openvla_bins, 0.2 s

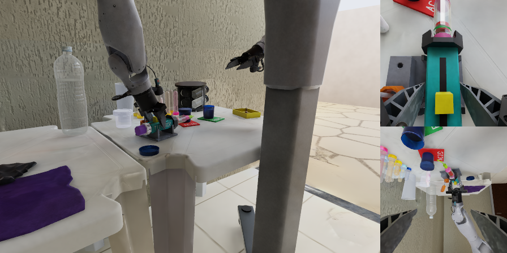R 188 -258 988, -79 53 -29, 47 24 -85, 77. L -116 1 809, 28 78 55, 77 16 -62, 48. Camera 254, -1 -96 -27

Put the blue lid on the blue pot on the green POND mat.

128 128 128 128 128 128 240 124 118 121 128 128 128 147
